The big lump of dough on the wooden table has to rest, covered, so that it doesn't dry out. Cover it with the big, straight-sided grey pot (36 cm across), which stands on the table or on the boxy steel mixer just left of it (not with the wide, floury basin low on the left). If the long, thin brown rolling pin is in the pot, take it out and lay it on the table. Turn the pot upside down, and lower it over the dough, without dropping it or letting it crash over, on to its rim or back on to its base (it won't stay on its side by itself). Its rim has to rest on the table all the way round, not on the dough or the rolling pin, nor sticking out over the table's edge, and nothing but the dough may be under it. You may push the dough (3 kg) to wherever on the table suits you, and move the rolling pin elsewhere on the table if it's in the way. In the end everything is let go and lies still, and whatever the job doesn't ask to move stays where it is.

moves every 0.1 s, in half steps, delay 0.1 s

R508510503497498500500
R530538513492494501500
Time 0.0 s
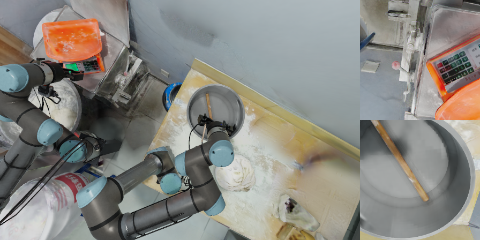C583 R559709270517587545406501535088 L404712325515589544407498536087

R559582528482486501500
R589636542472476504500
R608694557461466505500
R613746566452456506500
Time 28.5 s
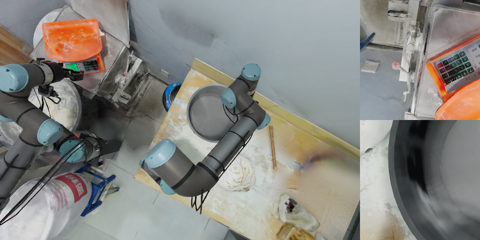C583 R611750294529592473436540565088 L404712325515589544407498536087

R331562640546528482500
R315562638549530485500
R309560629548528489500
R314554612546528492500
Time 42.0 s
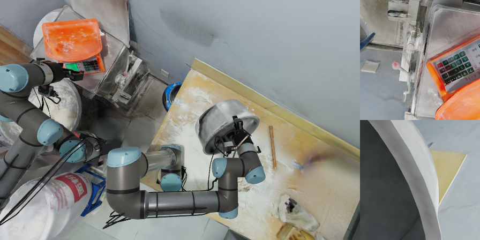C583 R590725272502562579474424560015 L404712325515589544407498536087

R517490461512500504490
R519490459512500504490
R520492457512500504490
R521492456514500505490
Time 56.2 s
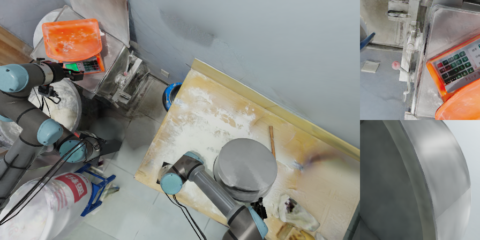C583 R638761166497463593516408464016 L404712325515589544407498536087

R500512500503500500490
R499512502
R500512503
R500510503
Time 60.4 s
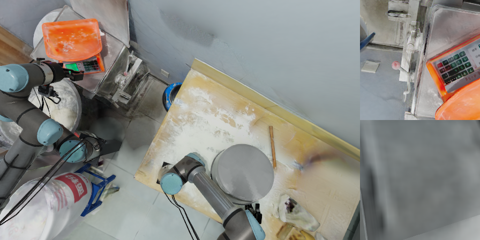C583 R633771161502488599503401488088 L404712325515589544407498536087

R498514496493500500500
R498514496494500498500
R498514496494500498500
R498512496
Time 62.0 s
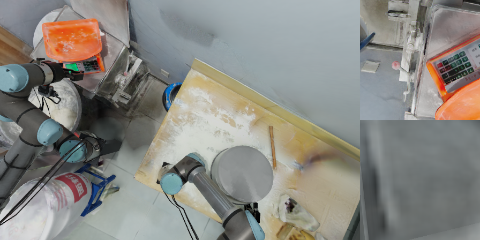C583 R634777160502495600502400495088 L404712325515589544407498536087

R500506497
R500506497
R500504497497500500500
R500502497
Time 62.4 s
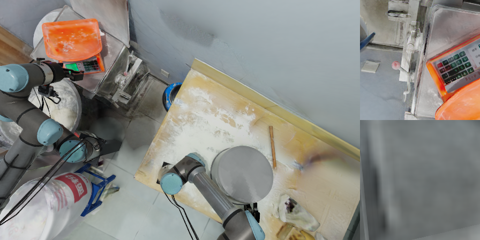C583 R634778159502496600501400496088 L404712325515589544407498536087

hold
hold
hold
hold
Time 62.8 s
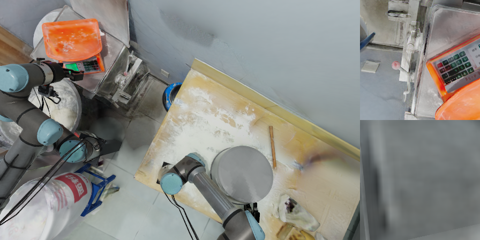C583 R634779159502497600501400497088 L404712325515589544407498536087

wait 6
R501512496
R500524493497500498500
R503534490494500498500
R502544487492500497500
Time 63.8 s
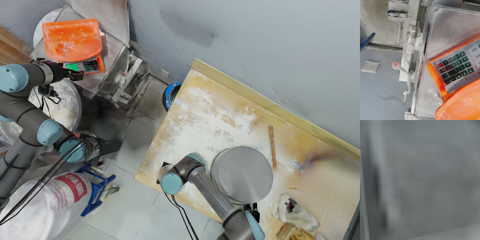C583 R634779159502497600501400497088 L404712325515589544407498536087

R504548485490500497500
R504548485490500497500
R504538488493500500500
R504536488493500500500
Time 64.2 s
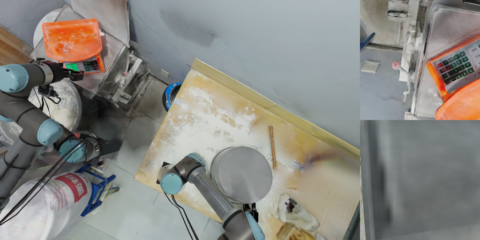C583 R634784157502501600500400501088 L404712325515589544407498536087

R504534488494500498500
R504532488
R504530488494500498500
R504530488494500498500
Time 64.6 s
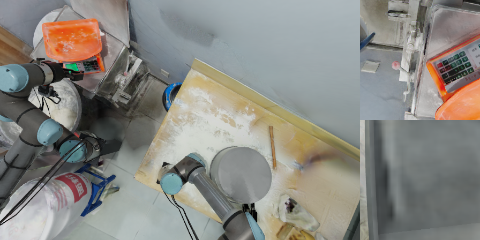C583 R634788156502503600499400503088 L404712325515589544407498536087

R504528488494500498500
R503526490
R503524490491500498500
R503522490488500499500
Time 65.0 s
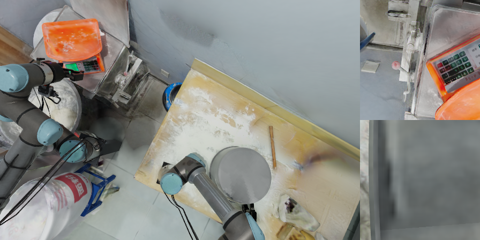C583 R635790155502506600499400506088 L404712325515589544407498536087

R502518491488500499500
R502516491487500498500
R500514493487500498500
R502514494487500498500
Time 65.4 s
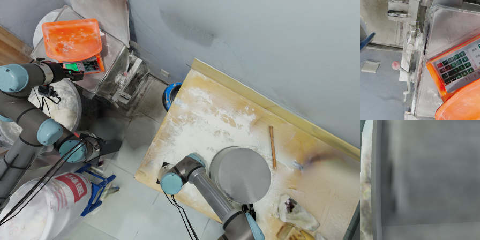C583 R635793154502510599498401510088 L404712325515589544407498536087

R502512494487500498500
R503512492488500496500
R503510492488500496500
R502508494490500497500
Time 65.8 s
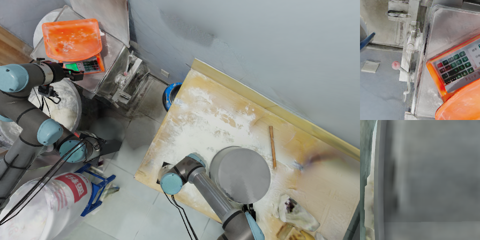C583 R635794153502515599497401515088 L404712325515589544407498536087

R502508494490500497500
R502506494490500497500
R502506494490500497500
R502506494490500497500
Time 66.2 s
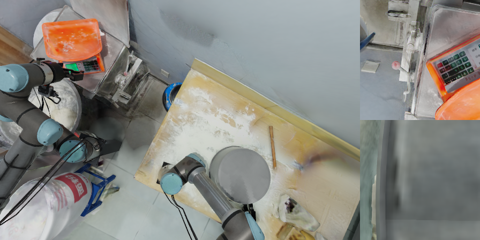C583 R635795152503519598496402520088 L404712325515589544407498536087

R502506494487500498500
R502506494487500498500
R500508493485500496500
R502506494487500498500
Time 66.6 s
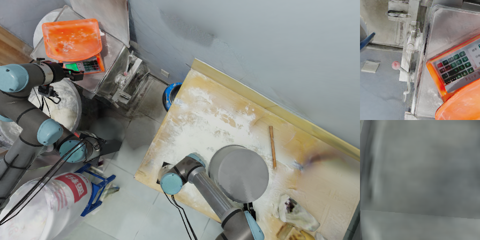C583 R635796151503524597495403524088 L404712325515589544407498536087

R502506494485500496500
R502506494484500495500
R502506494484500495500
R501504496487500498500
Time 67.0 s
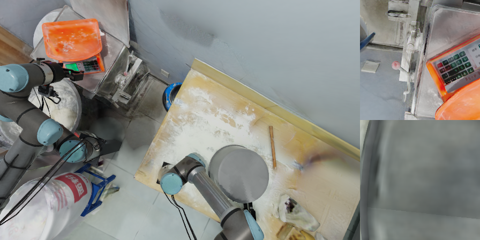C583 R636796150503530595493405530088 L404712325515589544407498536087

R502504497491500498500
hold
hold
hold
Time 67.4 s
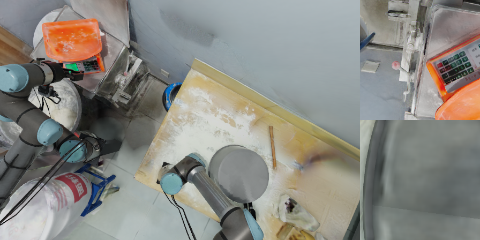C583 R636797150504534594492406534088 L404712325515589544407498536087

hold
hold
hold
R501496488
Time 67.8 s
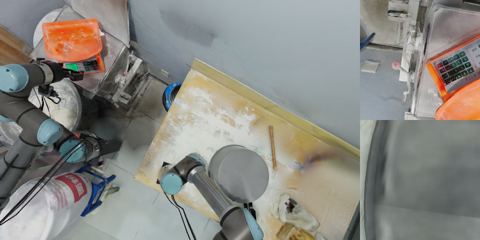C583 R636797150504535594492407535088 L404712325515589544407498536087

R504492478
R504492478
R506486472
R506480469
R508474466
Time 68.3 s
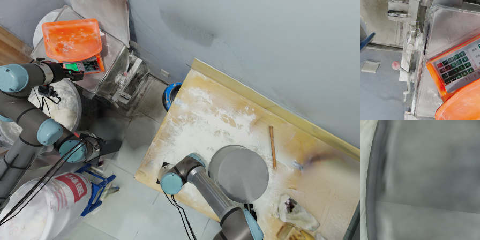C583 R636796148504535594492407535088 L404712325515589544407498536087

R508472463
R508470463
R506476469
R505472474
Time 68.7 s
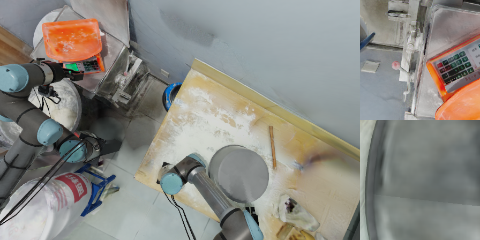C583 R637792144504535594492407535088 L404712325515589544407498536087

R505468476
R504462478
R504458478
R504456478
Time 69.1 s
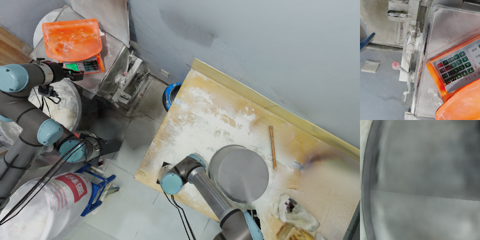C583 R638789141503534594492406535088 L404712325515589544407498536087

R504454478
R503460482
R502470487
R502480491
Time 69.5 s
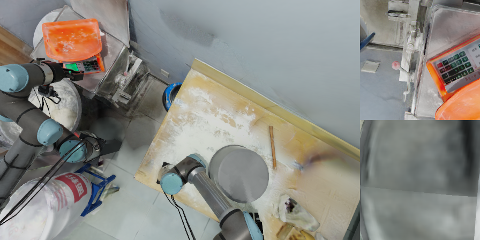C583 R638784139503534594492406535088 L404712325515589544407498536087

R500488493
R501494496
R500498497
hold
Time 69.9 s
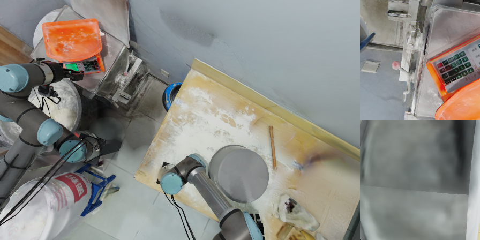C583 R639782138504534594492406535088 L404712325515589544407498536087

hold
hold
hold
hold
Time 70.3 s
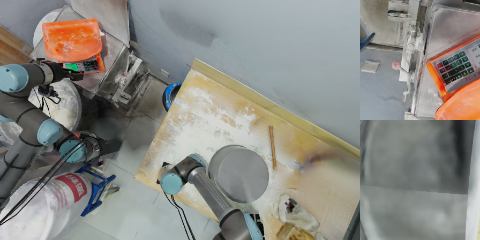C583 R639782138504534594492406535088 L404712325515589544407498536087

hold
hold
hold
hold
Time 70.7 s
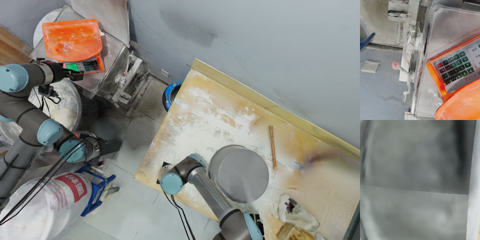C583 R639782138504534594492407535088 L404712325515589544407498536087

hold
hold
hold
hold
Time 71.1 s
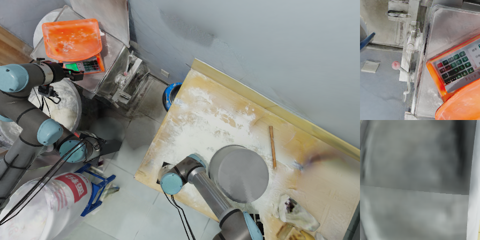C583 R638782138504534594492407535088 L404712325515589544407498536087

done
